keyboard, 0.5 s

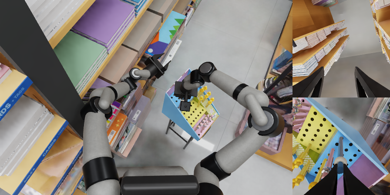R 189 1008 474, -1 100 -1, -99 0 12, 8. L 106 934 646, 68 12 72, -66 -33 68, 44. Camera 1259, 1 91 42, 100 -1 0

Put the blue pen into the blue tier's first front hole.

R> a1 f10 x8
